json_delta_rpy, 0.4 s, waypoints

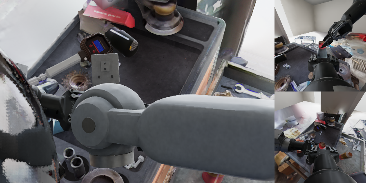R 355 207 174, 49 44 -75, 67 -74 1, 37. L 356 209 109, 62 -66 -42, -73 -68 0, 49. Camera 31 -119 790, 48 39 -79, 63 -78 0

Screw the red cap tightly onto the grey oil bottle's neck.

{"right": {"position": {"x": -1.5, "y": 2.5, "z": -1.0}, "rotation": {"roll": 0.2, "pitch": 0.5, "yaw": -1.5}, "grip": 0.00}, "left": {"position": {"x": -0.1, "y": 0.4, "z": -0.3}, "rotation": {"roll": -0.1, "pitch": 0.1, "yaw": 0.6}, "grip": 0.06}}
